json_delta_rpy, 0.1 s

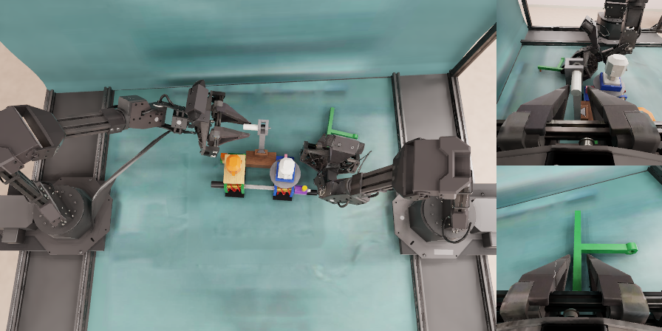R 220 -211 23, 88 -10 -46, -18 -97 -14, 21. L 187 16 172, -7 -97 -24, -100 6 5, 23. Camera -159 -6 1039, 28 2 -96, 1 -100 -1

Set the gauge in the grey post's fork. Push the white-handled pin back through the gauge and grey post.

{"right": {"position": {"x": 0.0, "y": -0.8, "z": 0.2}, "rotation": {"roll": -0.1, "pitch": 0.0, "yaw": 0.1}, "grip": 0.27}, "left": {"position": {"x": -0.6, "y": -0.1, "z": 0.1}, "grip": 0.31}}
